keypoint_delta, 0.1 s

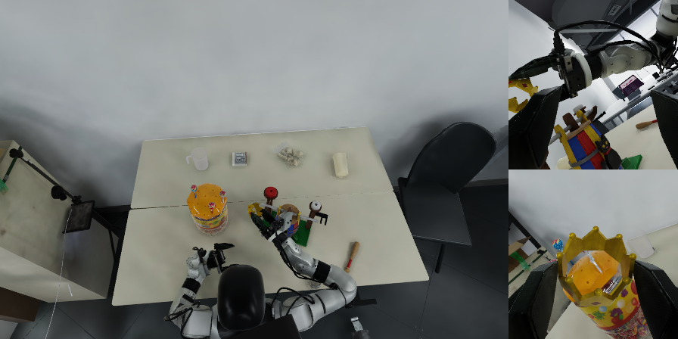R 13 890 431, -64 -16 75, 53 61 58, 52. L -65 972 307, 86 -51 -6, 31 61 -73, 66. Camera 1159, 0 82 57, 100 0 0

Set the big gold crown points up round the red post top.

R504483518538554547505499493 L500500500
